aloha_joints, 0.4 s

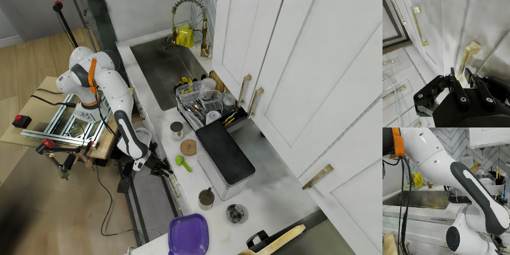R joints -27 37 -6 -114 138 152 -97, 574 -347 -145, 75 -15 -65, 63 46 62, 27. Camera 796 -838 1092, -10 55 -83, 98 18 -1
[-0.468, 0.639, -0.106, -1.997, 2.406, 2.659, -1.689, 0.32]

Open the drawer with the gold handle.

[-0.443, 0.637, -0.126, -1.996, 2.408, 2.667, -1.671, 0.00]
